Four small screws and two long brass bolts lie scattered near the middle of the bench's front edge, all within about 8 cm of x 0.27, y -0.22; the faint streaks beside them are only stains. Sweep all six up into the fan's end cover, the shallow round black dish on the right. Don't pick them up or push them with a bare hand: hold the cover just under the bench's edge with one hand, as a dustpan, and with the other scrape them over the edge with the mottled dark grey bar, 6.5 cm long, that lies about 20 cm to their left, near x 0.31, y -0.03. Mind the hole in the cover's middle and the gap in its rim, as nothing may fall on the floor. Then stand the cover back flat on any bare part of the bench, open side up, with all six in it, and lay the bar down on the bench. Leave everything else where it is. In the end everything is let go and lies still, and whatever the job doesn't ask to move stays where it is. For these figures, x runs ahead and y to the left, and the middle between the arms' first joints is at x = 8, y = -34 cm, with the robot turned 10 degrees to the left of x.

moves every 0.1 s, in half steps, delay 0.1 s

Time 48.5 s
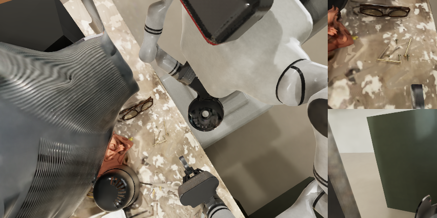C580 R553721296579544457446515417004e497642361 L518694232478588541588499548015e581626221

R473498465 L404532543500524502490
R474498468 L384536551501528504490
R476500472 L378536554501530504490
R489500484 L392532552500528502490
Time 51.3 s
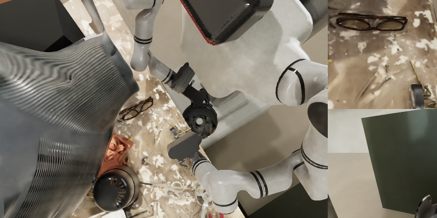C580 R548721289579544457447514417004e489639352 L515710257476588541586500551016e585636238

L516500509
L516500509
L516500509
L518500509
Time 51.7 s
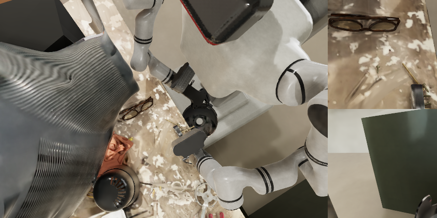C580 R548721289579544457447514417004e489639352 L517710259476588541586500551016e588635240

L518500509
L518500509
L516500509
L516500509
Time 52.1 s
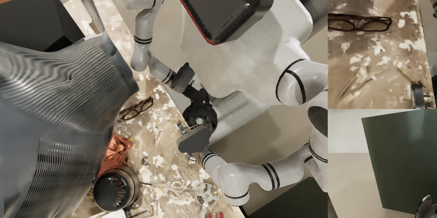C580 R548721289579544457447514417004e489639352 L521710261476588541586500551016e592635242

L516500509
L518500507
L518500507
L518500509
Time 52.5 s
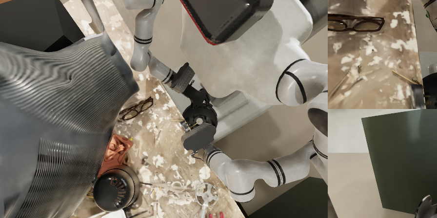C580 R548721289579544457447514417004e489639352 L525710263476588541586500551016e595634244

L516500509
L509500504
hold
hold
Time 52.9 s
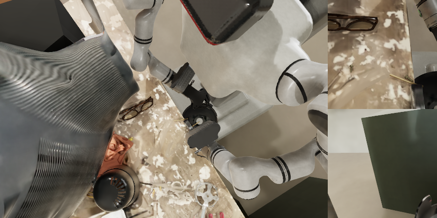C580 R548721289579544457447514417004e488639352 L526710264476588541586500551016e597633245

hold
hold
R489500516 L495482497
R480500532 L489464496
R474504544 L458472492
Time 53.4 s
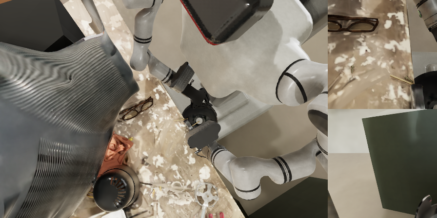C580 R546721292579544457447514417004e488639354 L525707264476588540586500551016e594634244

R474504544 L433488491
R485502527 L392494490
R494500511 L368498491
L371496494
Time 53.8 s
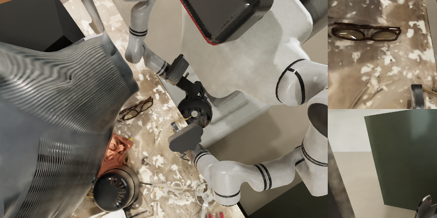C580 R543721297579544457447514416004e486638358 L507706260477589540586499552015e580636238

L389496497
R499502504 L433510501
R498502502 L467522506
L502524512e505498495
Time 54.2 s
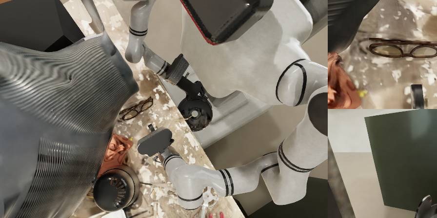C580 R543721297579544457447514417004e486638358 L493709259476588540586500551016e566637234

L516514517e519496494
L529506513
L532502516
L534502520
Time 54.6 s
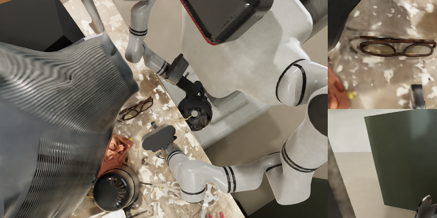C580 R543721297579544457447514417004e486638358 L497710263476588540586501551016e570637235

L536502519
L536502519e535496501
L536500519e535494499
L534500516
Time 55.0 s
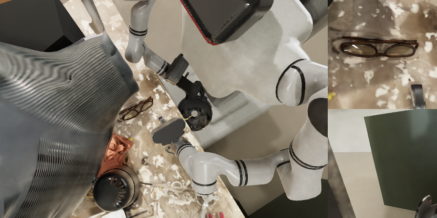C580 R543721297579544457447514417004e486638358 L505710268476588541586500550016e577637237

L534502518
L529502515
L522500510
L518500509
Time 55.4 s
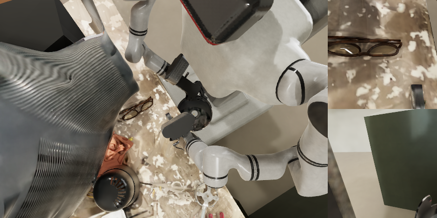C580 R543721297579544457447514417004e486638358 L511710271476588541586500551016e583637239

L518500511
L518500509
L516500509
L518502509
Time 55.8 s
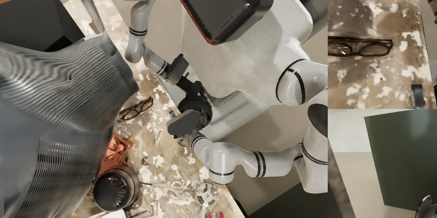C580 R543721297579544457447514417004e486638358 L514710273476588541586500551016e587636240

L518500509e518494499
L518500509e518492499
L518500509
L518502509
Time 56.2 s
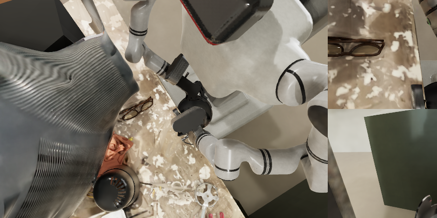C580 R543721297579544457447514417004e486638358 L518710275476588541586500551016e590635241

L516500509
L509484502
L501468496
R517500513 L503470471
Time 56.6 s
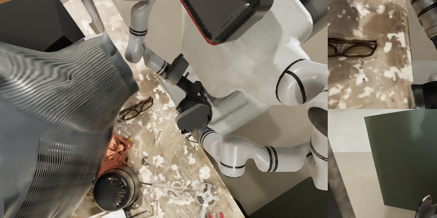C580 R543721297579544457447514417004e486639359 L519707276476588541586500551016e592634241

R532500526500502500498 L507478450
R535504536 L518484415
R531506535502506502498 L524484393
R518504521 L526486391
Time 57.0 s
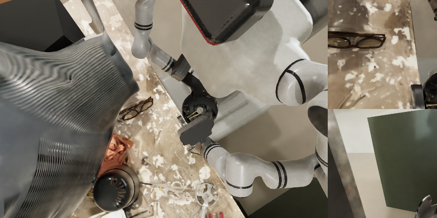C580 R550721302578543456445514417004e488639366 L522703258475588541586501551016e594629232

R502504512 L522486404
R496504503 L515490432
L511494453e499490486
R498502502 L504496481e498500498
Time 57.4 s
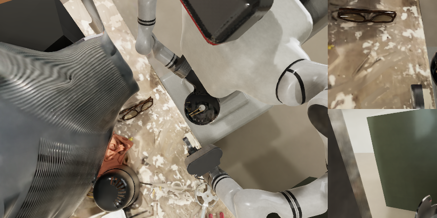C580 R551721303578544455445514418004e489639368 L525701245476588540586500551016e596624227

L501498494
hold
L496500501
hold
hold
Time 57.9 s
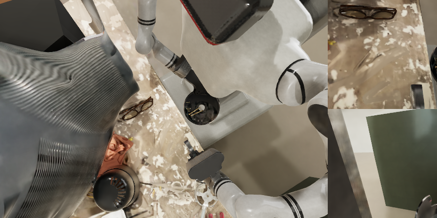C580 R550721303578544455445514418004e489639370 L525701245476588540586500551016e595624226

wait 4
R489498518500504502498 L493518497
R479494537501510504498 L489536494
R461492573503520507498 L487538494
R449488595504526511498 L489532498
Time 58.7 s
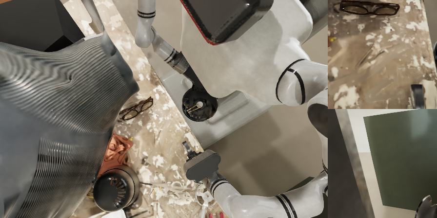C580 R547719309573545449439512422004e490635380 L524706244476588541586500551016e593626227

R442488613507530513498 L494526499
R440486613507532513498 L498522500
R441472607506534511498e570426607 L500512500
R442458601506536509498e577420591 L500506502
